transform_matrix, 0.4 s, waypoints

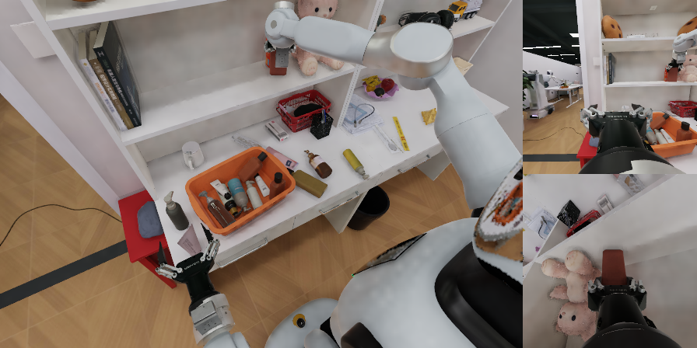R 853 -335 437, 66 -46 -59, 57 82 1, 70. L 408 274 332, 99 -9 -6, -9 -100 -1, 102. Camera 86 246 895, 51 -33 -79, -55 -84 0
right matrix: -0.482 0.573 0.663 0.853 0.345 0.820 -0.457 -0.335 -0.805 0.008 -0.593 0.437; gripper: 0.070
left matrix: 0.056 -0.087 0.995 0.408 -0.018 -0.996 -0.086 0.274 0.998 -0.013 -0.057 0.332; gripper: 0.102

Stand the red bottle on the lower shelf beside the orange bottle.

right matrix: -0.477 0.572 0.667 0.857 0.334 0.820 -0.465 -0.335 -0.813 0.001 -0.582 0.430; gripper: 0.029
